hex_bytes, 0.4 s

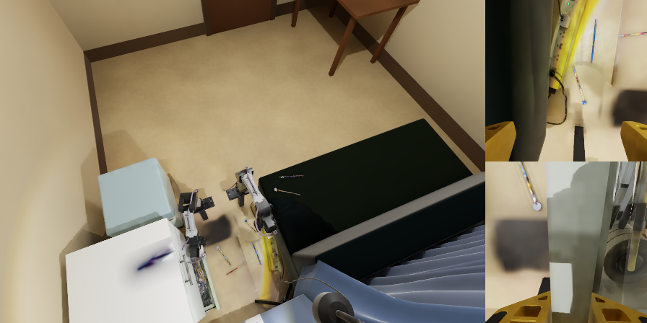R -290 1732 264, 2 100 2, -93 3 -37, 20. L 143 1526 343, 15 98 -15, -90 7 -42, 73. Camera 1914, 0 89 46, 100 0 0

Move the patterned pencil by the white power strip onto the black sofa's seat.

800800800800800800FFF877873A2C85E6E978F51F
